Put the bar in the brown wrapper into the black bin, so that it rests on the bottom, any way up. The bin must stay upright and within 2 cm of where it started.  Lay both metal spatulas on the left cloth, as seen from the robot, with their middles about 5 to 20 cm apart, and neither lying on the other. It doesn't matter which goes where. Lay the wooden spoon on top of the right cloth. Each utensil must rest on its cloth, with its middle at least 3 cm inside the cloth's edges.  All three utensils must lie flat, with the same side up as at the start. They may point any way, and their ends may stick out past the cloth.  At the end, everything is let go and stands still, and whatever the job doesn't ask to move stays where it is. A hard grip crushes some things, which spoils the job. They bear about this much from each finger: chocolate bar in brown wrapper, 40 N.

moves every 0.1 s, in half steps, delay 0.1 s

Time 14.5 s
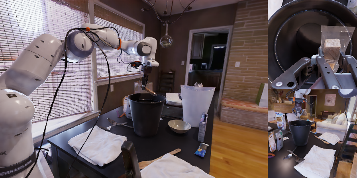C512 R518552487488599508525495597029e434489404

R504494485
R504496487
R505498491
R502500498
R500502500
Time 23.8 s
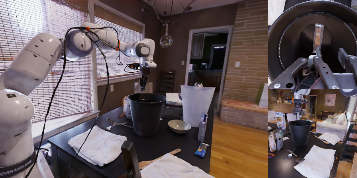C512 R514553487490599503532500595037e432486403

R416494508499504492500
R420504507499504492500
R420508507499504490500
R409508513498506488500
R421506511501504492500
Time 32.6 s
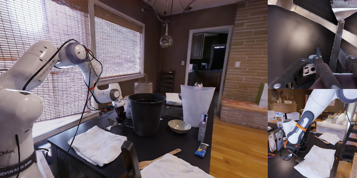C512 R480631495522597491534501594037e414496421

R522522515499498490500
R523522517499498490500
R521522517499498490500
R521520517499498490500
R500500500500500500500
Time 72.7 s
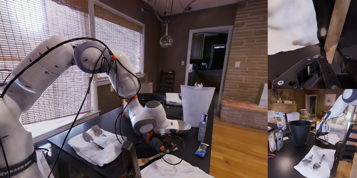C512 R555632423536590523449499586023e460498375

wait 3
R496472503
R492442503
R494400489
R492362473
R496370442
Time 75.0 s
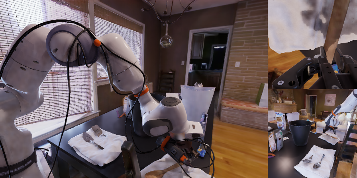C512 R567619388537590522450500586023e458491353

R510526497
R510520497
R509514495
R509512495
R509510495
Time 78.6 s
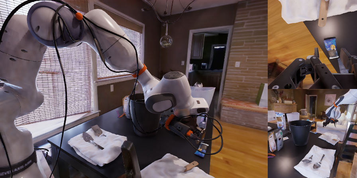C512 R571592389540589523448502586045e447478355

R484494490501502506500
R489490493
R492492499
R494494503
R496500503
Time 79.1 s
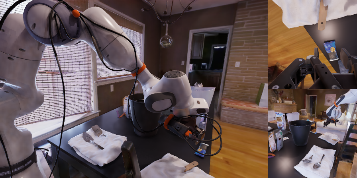C512 R568592387538590522450500586045e445477354

hold
hold
R504502499
R506502499
R504500501
R504500501
R504500501
R504500501
R504500499
R506500499
R506500499
R504500499
R504500501
R504500501
R504500501
R504502501
R504502501
R504502501
R504502501
R504502499
R502504500
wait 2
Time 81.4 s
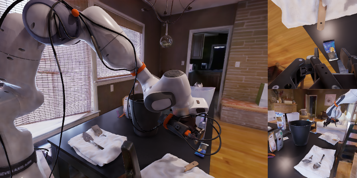C512 R568592387538590523450500586045e445477354

hold
hold
hold
hold
hold
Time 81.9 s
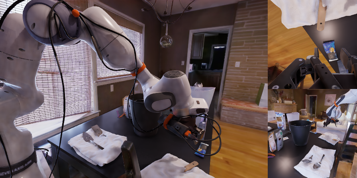C512 R568592387538590523449500586045e445477354

done
